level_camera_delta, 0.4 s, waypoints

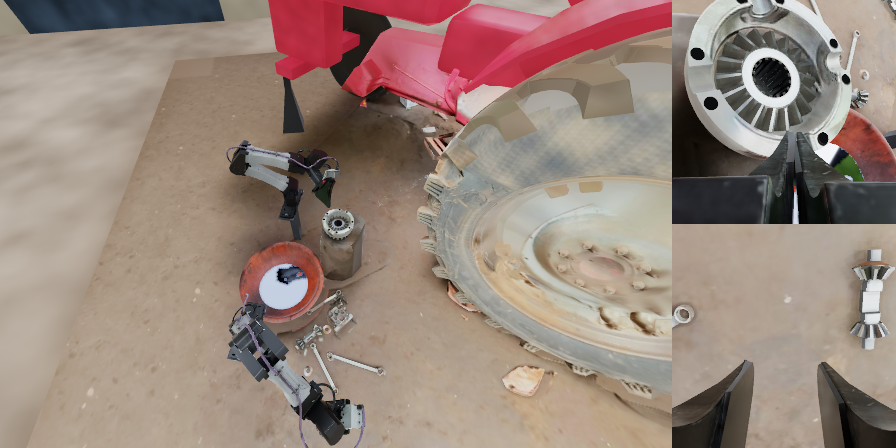R -2 1122 8, 54 83 -15, -5 -14 -99, 38. L -36 909 794, 57 35 -75, -58 -47 -66, 0. Camera 1354, 0 80 60, 100 0 0

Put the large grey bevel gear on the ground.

R534390633493511494499 L500500500500500500500
